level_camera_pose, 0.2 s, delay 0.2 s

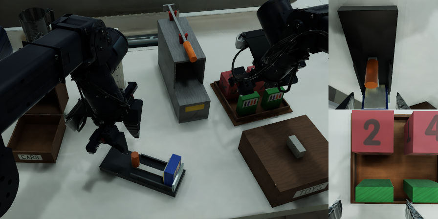R 199 512 541, -12 91 38, 95 0 30, 59. L -67 518 397, 30 95 -10, 38 -2 92, 40. Camera 602, 0 73 68, 100 0 0
R550628385488591538595500530059 L483629349530595490538498592040

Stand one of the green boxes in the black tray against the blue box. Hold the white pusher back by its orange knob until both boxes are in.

R550628385488591539595500530060 L483630348529595488538500593040
